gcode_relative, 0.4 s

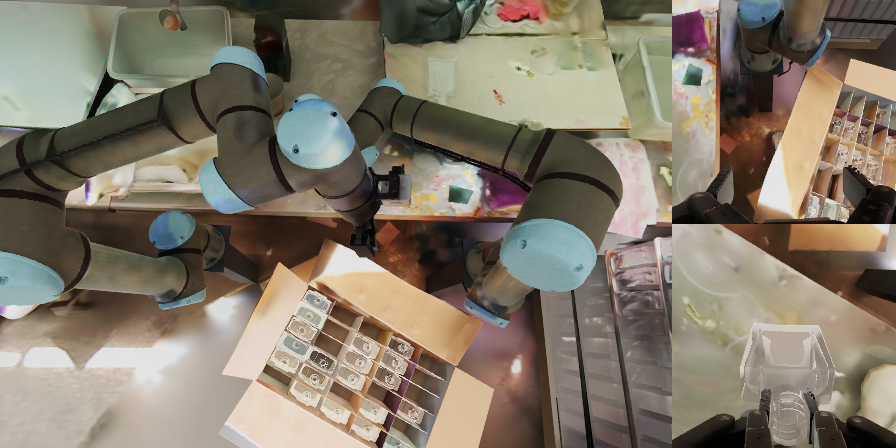R 246 127 235, 26 13 -96, -48 88 -1, 28. L -32 -52 467, -4 -34 -94, -100 3 4, 88. Camera -218 11 1063, 30 2 -96, 6 -100 0

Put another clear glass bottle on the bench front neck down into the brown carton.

T1 G91 G1 X0.0 Y0.0 Z0.0 A0.0 B0.0 C0.0 S0.4
T2 G91 G1 X74.8 Y58.3 Z135.5 A-10.5 B-3.6 C8.5 S87.6
